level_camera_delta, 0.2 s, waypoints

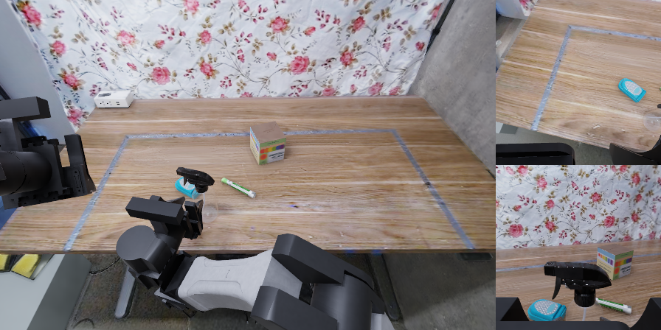R -140 485 344, 20 0 98, 98 0 -20, 43. L -334 361 283, -17 69 70, 97 0 23, 74. Camera 615, -1 72 69, 100 2 0

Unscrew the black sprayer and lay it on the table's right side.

R506504520499507499501 L500500500500500500500
